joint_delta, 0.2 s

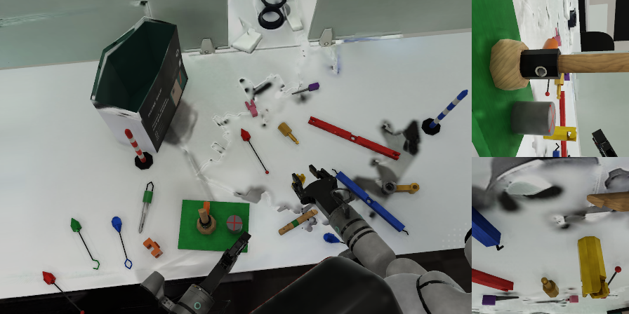R joints -42 110 -138 -107 -76 29 -92, 288 -251 107, 86 -12 -49, 13 99 0, 39. L joints -1 -113 132 65 45 43 -139, 247 -53 100, 32 -92 -24, 8 -23 97, 30. Camera 124 49 1017, 30 -20 -93, -57 -82 0

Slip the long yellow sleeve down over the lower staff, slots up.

R504497496501499504502501 L500500500500500500500501
